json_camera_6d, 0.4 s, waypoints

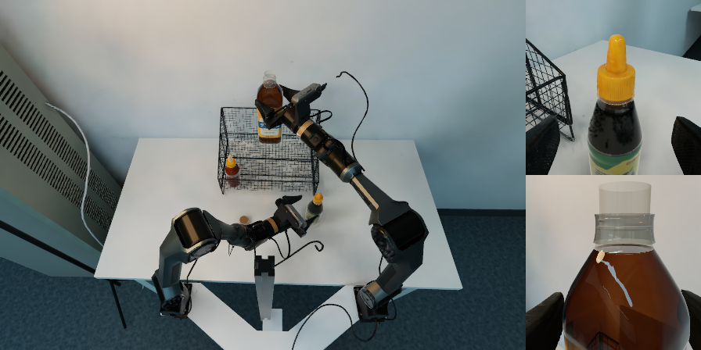R 21 -219 825, -65 -68 33, 76 -56 33, 78. L 144 108 970, 83 -36 44, 54 71 -45, 78. Camera 1010, -1 -53 -85
{"right": {"position": [0.021, -0.219, 0.825], "rotation": [0.044, -0.466, -0.884, 0.757, -0.562, 0.334], "gripper": 0.078}, "left": {"position": [0.144, 0.108, 0.970], "rotation": [0.152, -0.606, -0.781, 0.544, 0.711, -0.445], "gripper": 0.078}}

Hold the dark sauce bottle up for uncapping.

{"right": {"position": [0.021, -0.215, 0.837], "rotation": [0.057, -0.452, -0.890, 0.746, -0.573, 0.339], "gripper": 0.039}, "left": {"position": [0.167, 0.103, 0.991], "rotation": [0.151, -0.609, -0.778, 0.547, 0.708, -0.448], "gripper": 0.078}}
